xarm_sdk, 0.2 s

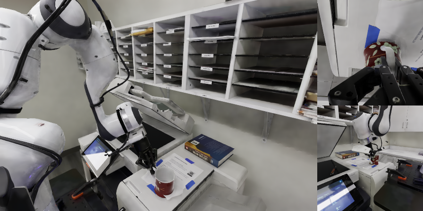R 427 -46 80, 3 -51 -86, 100 7 0, 14. Camera 11 -460 616, 70 63 -34, 67 -74 -1
arm.set_servo_cartesian([426.9, -46.2, 79.9, -179.7, 30.9, 94.2])
arm.set_gripper_position(133)

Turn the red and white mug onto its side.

arm.set_servo_cartesian([419.5, -55.4, 118.4, -179.7, 16.2, 94.2])
arm.set_gripper_position(0)
